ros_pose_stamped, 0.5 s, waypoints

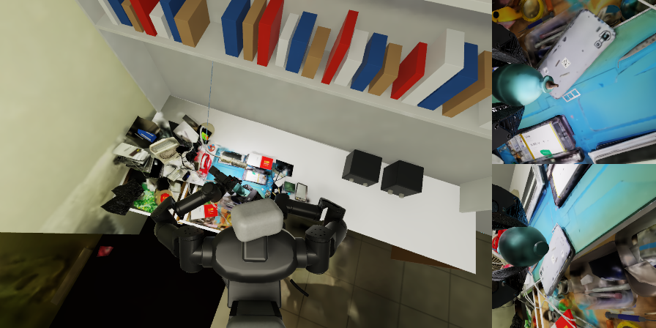R 330 75 86, 47 60 -64, -79 62 0, 51. L 344 95 91, 3 -24 -97, 78 -61 18, 56. Camera 53 19 1369, 33 1 -94, 1 -100 -1
right_pose: {position: {x: 0.3304, y: 0.0754, z: 0.0862}, orientation: {x: -0.397, y: 0.815, z: 0.186, w: 0.380}}
right_gripper: {position: 0.0511}
left_pose: {position: {x: 0.3444, y: 0.0945, z: 0.0907}, orientation: {x: 0.895, y: 0.428, z: -0.038, w: 0.116}}
left_gripper: {position: 0.0556}

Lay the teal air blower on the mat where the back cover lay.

right_pose: {position: {x: 0.3314, y: 0.0737, z: 0.0850}, orientation: {x: -0.396, y: 0.815, z: 0.185, w: 0.379}}
right_gripper: {position: 0.0421}
left_pose: {position: {x: 0.3407, y: 0.1099, z: 0.1438}, orientation: {x: 0.898, y: 0.423, z: -0.038, w: 0.116}}
left_gripper: {position: 0.0763}
